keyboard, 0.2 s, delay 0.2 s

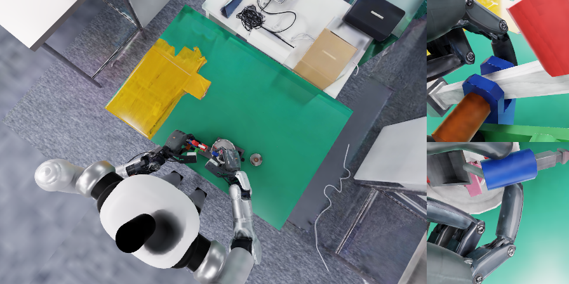R 16 977 69, -65 70 29, 34 -8 94, 17, tips 69 131 57, 54 125 141, 33 96 74, 11 104 76, -12 113 68. L -104 1004 126, 58 81 4, -49 39 -78, 32, tips 48 -126 90, 3 -137 149, -10 -96 73, -31 -98 75, -50 -97 68. Camera 1117, 1 99 13, 100 -1 0

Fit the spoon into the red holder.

R> x10 L> x15
